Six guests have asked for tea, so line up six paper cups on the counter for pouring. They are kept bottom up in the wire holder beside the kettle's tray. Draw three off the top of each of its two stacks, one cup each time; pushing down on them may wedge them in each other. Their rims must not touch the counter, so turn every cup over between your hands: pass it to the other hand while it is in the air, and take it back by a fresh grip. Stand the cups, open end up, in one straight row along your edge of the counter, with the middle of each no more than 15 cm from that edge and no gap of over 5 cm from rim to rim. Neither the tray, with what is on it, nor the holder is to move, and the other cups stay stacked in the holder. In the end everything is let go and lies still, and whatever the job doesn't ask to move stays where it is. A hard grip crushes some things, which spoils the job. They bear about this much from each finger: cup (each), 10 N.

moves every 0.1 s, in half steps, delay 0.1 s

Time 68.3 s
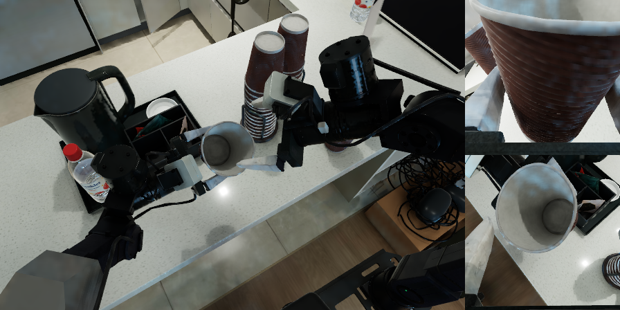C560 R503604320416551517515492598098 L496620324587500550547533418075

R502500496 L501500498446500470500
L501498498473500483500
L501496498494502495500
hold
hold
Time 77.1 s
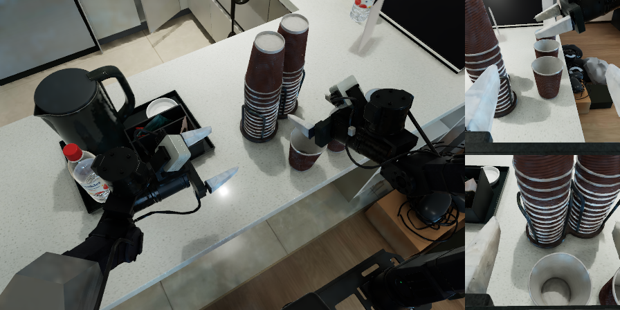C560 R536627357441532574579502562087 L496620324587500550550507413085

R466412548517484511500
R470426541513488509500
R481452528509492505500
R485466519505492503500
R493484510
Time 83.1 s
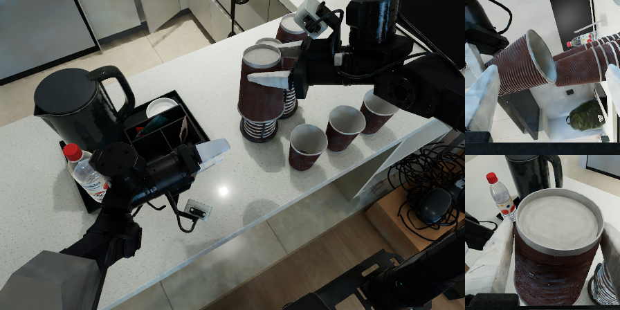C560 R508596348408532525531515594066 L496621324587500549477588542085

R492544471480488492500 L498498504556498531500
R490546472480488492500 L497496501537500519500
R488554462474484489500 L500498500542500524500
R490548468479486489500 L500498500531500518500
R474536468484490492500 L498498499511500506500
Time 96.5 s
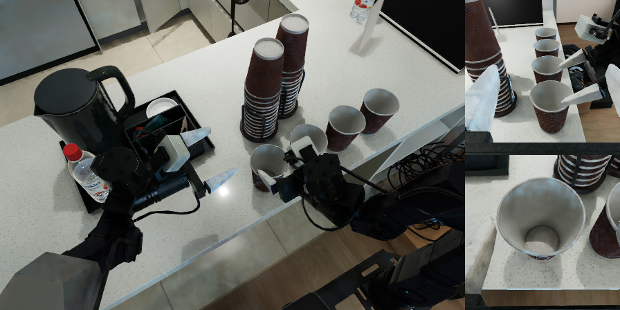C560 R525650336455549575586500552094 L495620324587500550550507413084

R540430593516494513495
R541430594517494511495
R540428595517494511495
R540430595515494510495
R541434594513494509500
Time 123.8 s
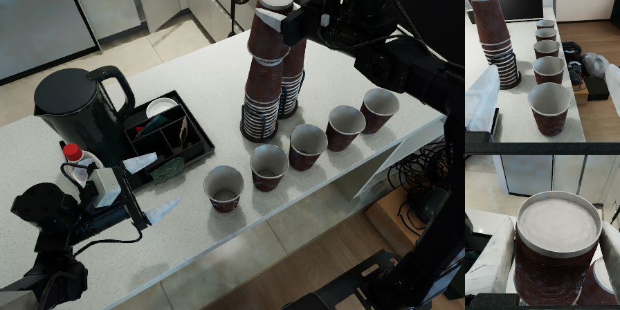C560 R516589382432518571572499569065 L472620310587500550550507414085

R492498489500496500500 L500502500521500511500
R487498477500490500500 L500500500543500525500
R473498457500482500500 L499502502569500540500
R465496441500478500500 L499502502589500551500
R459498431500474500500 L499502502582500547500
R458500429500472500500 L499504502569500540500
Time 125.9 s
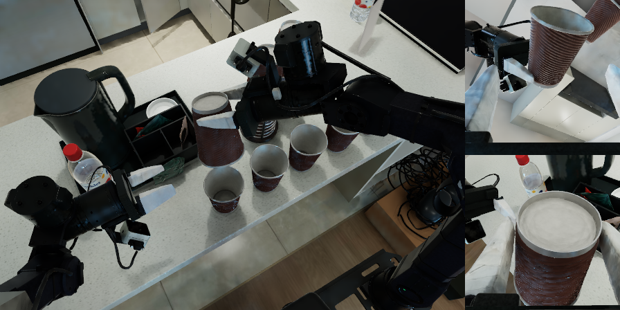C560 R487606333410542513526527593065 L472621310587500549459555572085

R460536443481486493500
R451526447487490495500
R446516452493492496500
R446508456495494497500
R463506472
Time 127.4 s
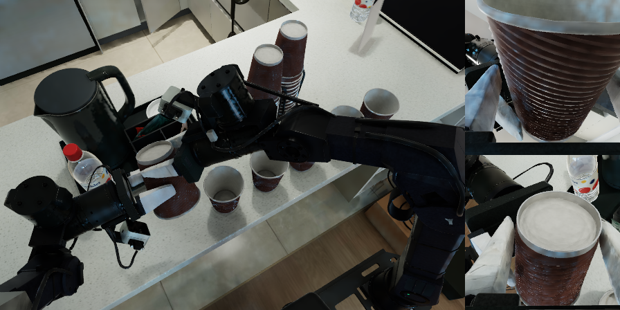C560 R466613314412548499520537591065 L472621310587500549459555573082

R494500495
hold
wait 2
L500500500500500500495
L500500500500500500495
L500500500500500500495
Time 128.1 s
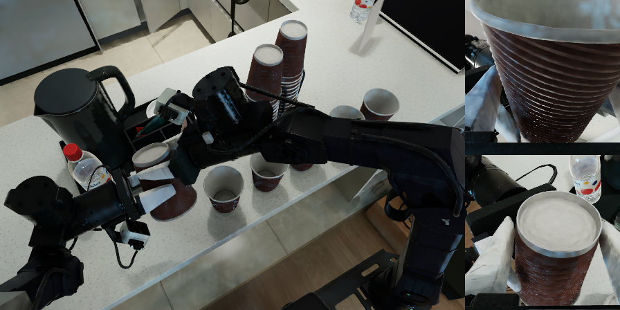C560 R465613314412548499520538591065 L472621310587500549459555573080

L500500500500500500495
L500500500500500500495
L500500500500500500495
L500500500500500500495
hold
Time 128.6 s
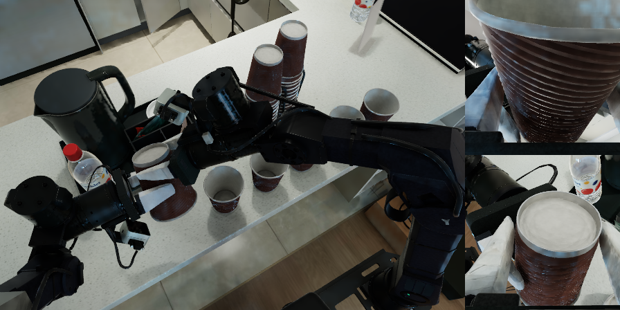C560 R465613313412548499520538591065 L472621310587500549459555573075

hold
R502498501500500500520 L500500500500500500508
R502498501500500500520
R515488501504498500513
R529478501507498499500
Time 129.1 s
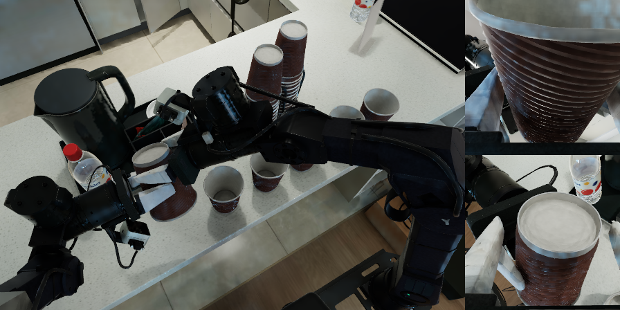C560 R465613313412548499519537591084 L472621310587500549459555573075

R538470500512498499515 L500500500479500489500
R542466502514498498514 L500500500460500477500
R541472499520498497508 L500500500433500460500
R538478493522498496500 L500502500411500449500
R532484485527498496500 L499504502404500446500
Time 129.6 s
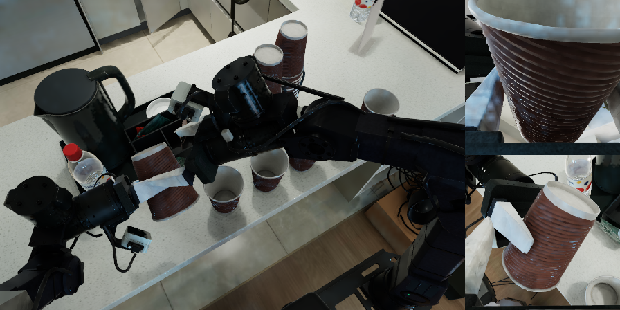C560 R473606313413549504518523596098 L472620310587499549480590538075

R528492481527498496500 L499504502409500450500
R516500481515496497500 L497504501445500471500
R513502484515496497500 L498504499448500471500
R511502488518496496500 L500502500435500464500
R511502483515496497500 L500504500441500467500
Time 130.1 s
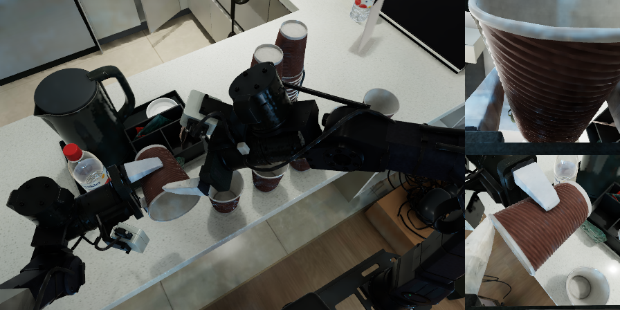C560 R478605310414550512516505599098 L472620310587499549515596475075

R510498485514498498500 L500504500432500462500
R510500485517498498500 L500504500418500453500
R506502488513496498500 L500502500442500468500
R506502489508496497500 L500504500439500466500
R505502491510498498500 L500502500413500450500
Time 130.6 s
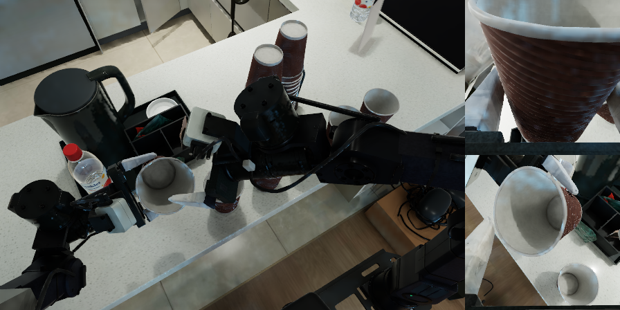C560 R479605307415550516515494599098 L472620310587499550543553427075

R504502493507498499500 L501504498423500458500
R503502495 L503502499446500470500
L503500499473500483500
L503500499493500496500
hold
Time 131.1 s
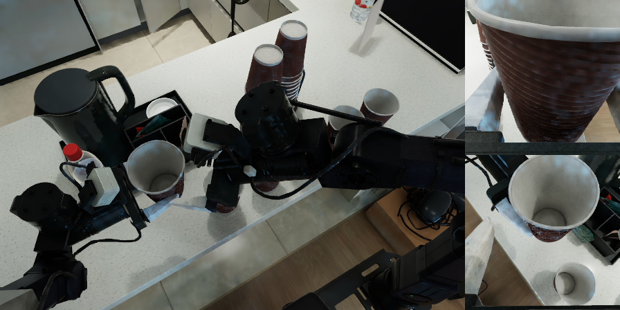C560 R479605306415550517514491599098 L472621311587499550550507414075

hold
hold
hold
hold
R492510503498502499500
R482520504
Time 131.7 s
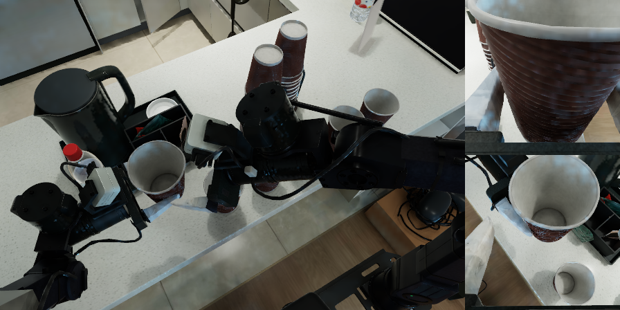C560 R479605306415550517514491599098 L472621310587500550550506414075

R465538507496500498500
R450552510
R452548511
R458538507
R471520503497502501495
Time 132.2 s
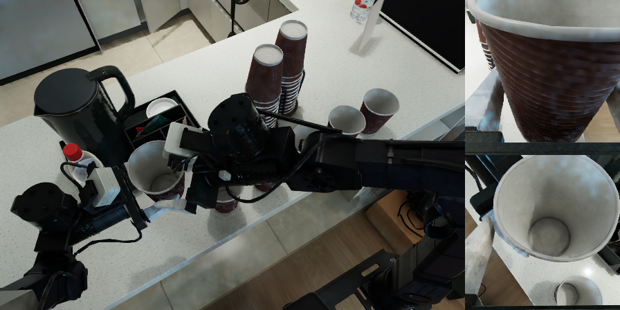C560 R470614308416552516514491599098 L472621310587500550550506414075

R481508501497502501495
R491502500499500502495
R496500500500500500495
R498502499498500499495
R498502499498500499495
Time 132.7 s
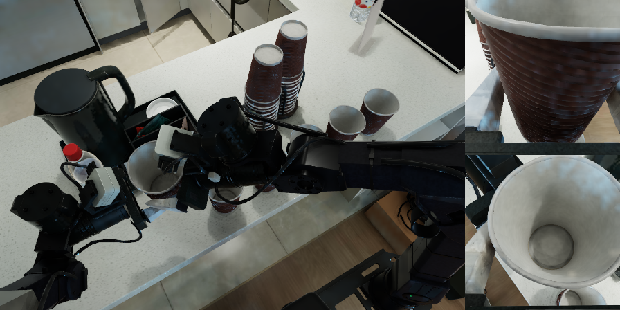C560 R468615309415550516514492599089 L472621310587500550550506414075

R498502499500500500495
R497502501500500500495
R498502499498500499495
R498502499498500499495
R499502497500500500495
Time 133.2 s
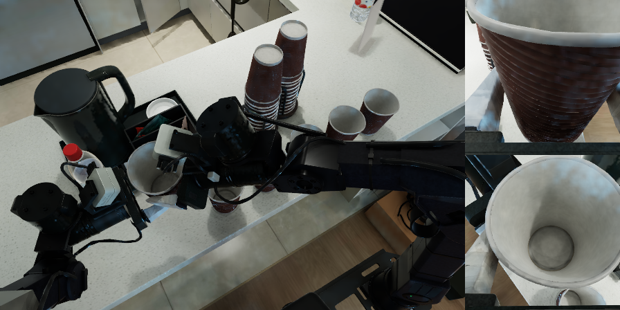C560 R468614309415550517515492599082 L472621310587500550550506414075

R501504498
hold
hold
R503500499500500500508 L498500499500500500514
L496500498500500500511
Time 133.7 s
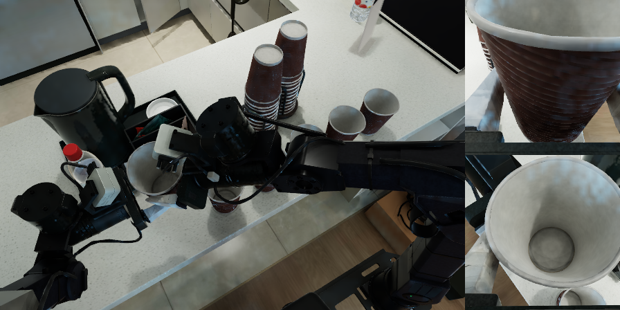C560 R468615309415550517515492599082 L472621310587500550550506414078

L483500489500500500507
R501498503 L469500482
R510502507500504500500 L448500475
R516508513498510499500 L435500469
R521518516497518501500 L431500468500492500500
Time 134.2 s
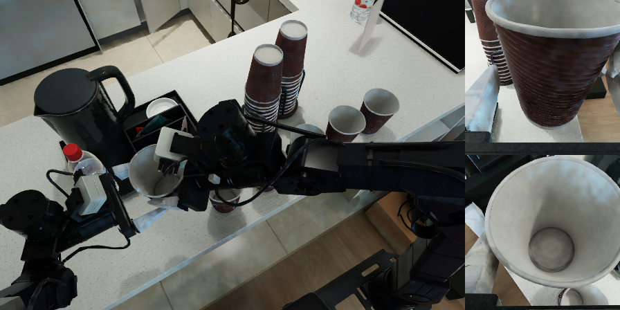C560 R469616309416551517516493598082 L465621306587500549549507413085

R521526516499522502500 L435500469502486501500
R517544511500528500500 L441500470500480500505
R508554506497534501500 L443500470500474500505
R499564497496534500500 L446500474500472500506
R494570495496534498500 L449500473498474499500
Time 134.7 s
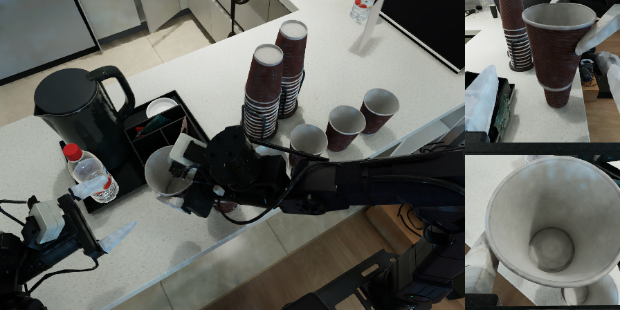C560 R472626312423550539543496590082 L451621299578499563563508423088

R490572493496534498500 L452500475498476499505
R490570493498534499500 L456500477500476500500
R491566495498532499500 L458500481500478500500
R492564494498530499500 L463500481500482500500
R491558495498528499500 L466500482500484500500
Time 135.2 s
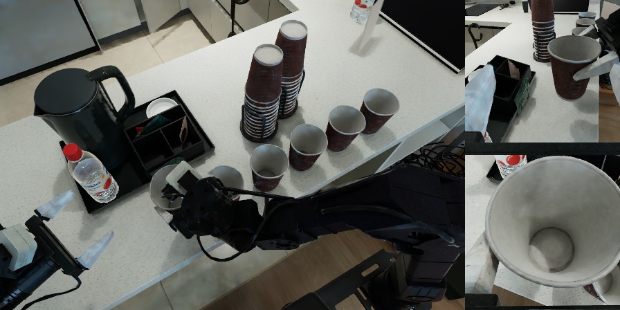C560 R471640312436552557566498575082 L443621294566500575575507434091

R491556495498528499500 L467500485500484500500
R492550498498524499500 L471500487498484499505
R492544498498520499500 L475500487498486499505
R494540499500518500500 L480500490500490500500
R494538499500514500500 L482500491500492500500
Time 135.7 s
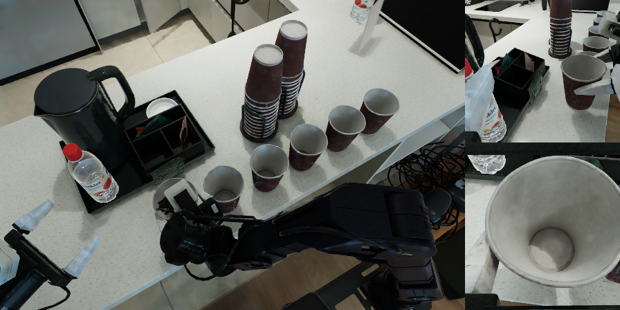C560 R470654311451553569581499558082 L436620291557500582582508443094

R495534497500510500500 L485502494500492500500
R496526500500508500500 L488500494500494500500
R497516501 L491500495
R497512501 L495500497
R499512502501504503500 L496502500
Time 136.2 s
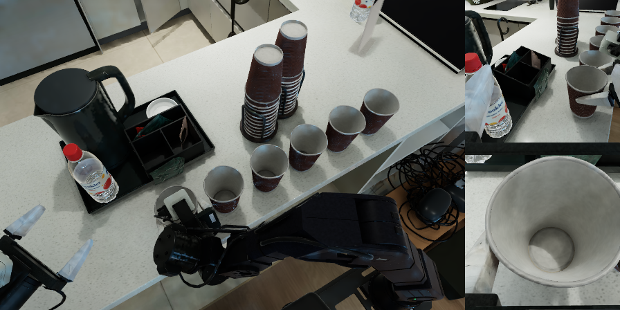C560 R469660311455554571584499554082 L434620290554500584584508446094

R499512502
R500516500
R500514500
R501512503
R501510503
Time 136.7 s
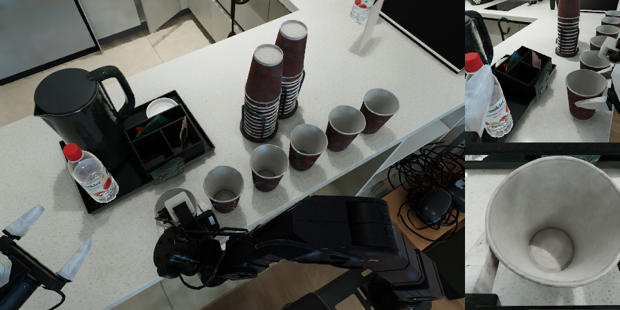C560 R469663310455553572585500553082 L434620290554500584584508447094

R501504503
hold
hold
hold
R501498503500502500518
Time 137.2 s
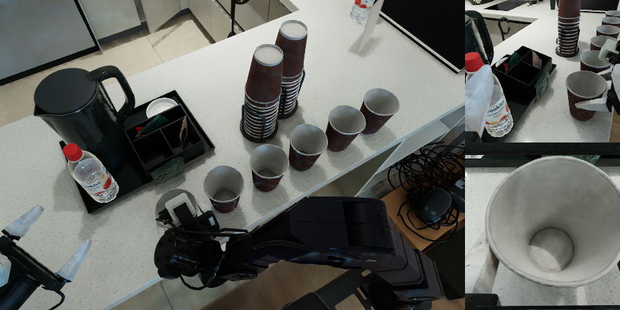C560 R469664310455553572585500553082 L434620290553500585584508447094

R501498503500502500518
R506488492500502500511
R512480481
R518460465
R527446453500496500500
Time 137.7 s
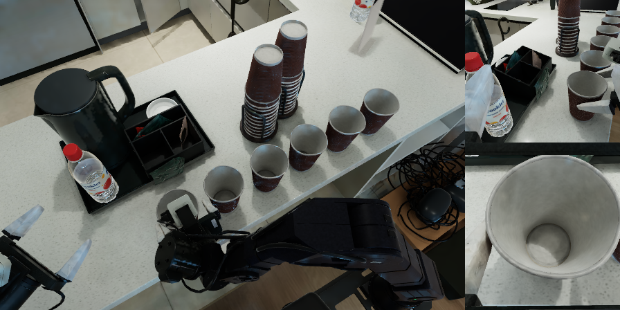C560 R471662309457553573586499552098 L434621290554500584584508447094

R538420470502484501500
R548400491501474503500
R553388519500468504500
R553384537499466506500
R555388547499468506500
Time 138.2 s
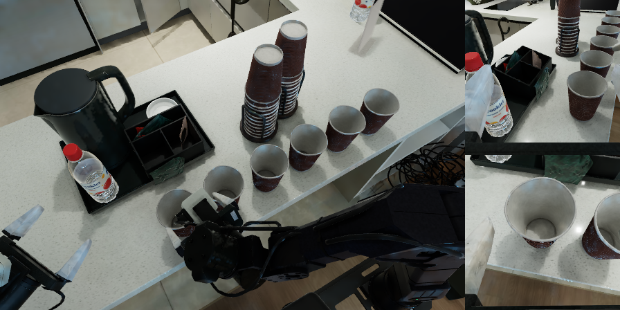C560 R480642304443553562573498569098 L434621290554500584584508447095

R556390547502468505500
R555392547502468505500
R555388547502468505500
R548398543502474505500
R541410537502478505500
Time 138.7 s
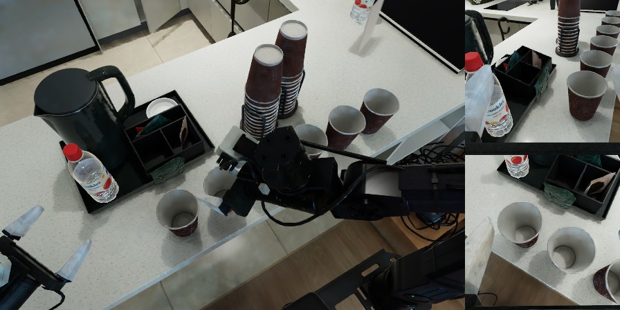C560 R493615315424551540546499589098 L434621290554500584584508447095

R527440525501484503500
R521458520499492502500
R511478510
R504490505
hold
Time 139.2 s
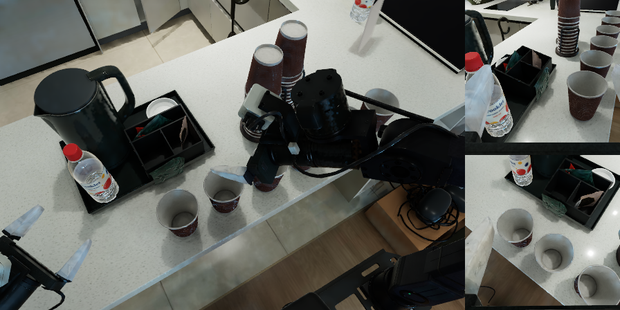C560 R497607319420551533539500592098 L434621290554500584584508447095

hold
hold
hold
hold
hold
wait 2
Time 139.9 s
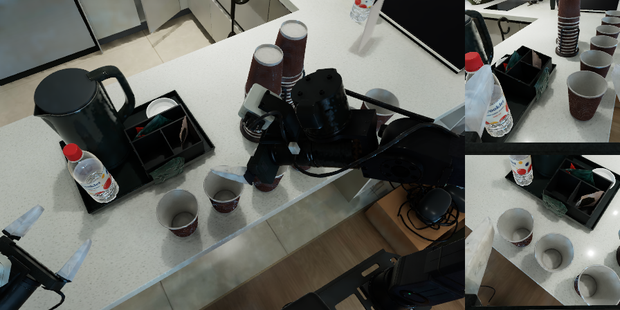C560 R497607319420551533538500592098 L434621290554500584584508447095

hold
hold
hold
hold
hold
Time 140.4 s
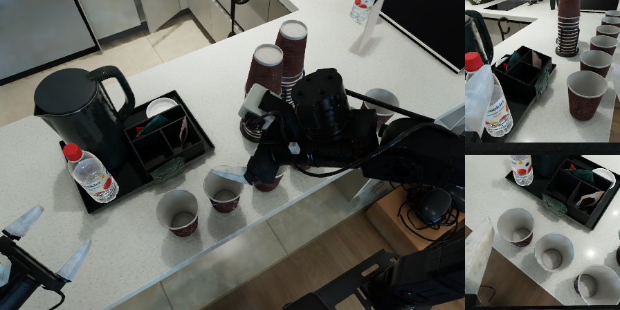C560 R497606318420551533538500592098 L434621290554500584584508447095

done
